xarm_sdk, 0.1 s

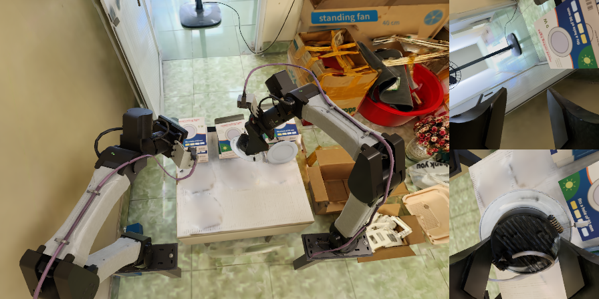R 294 -49 198, -7 77 -64, 90 -23 -37, 75. L 330 182 256, 63 -52 -58, -45 36 -81, 49. Camera -131 41 896, 51 -1 -86, -6 -100 -2
right.set_servo_cartesian([294.3, -48.7, 197.6, -149.9, -42.4, 54.2])
right.set_gripper_position(733)
left.set_servo_cartesian([330.4, 182.3, 255.7, -125.5, -0.2, -129.2])
left.set_gripper_position(477)

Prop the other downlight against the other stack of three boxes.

right.set_servo_cartesian([317.5, -14.2, 223.7, -140.6, -46.5, 46.0])
right.set_gripper_position(332)
left.set_servo_cartesian([311.7, 149.7, 250.3, -126.0, -0.5, -135.3])
left.set_gripper_position(465)
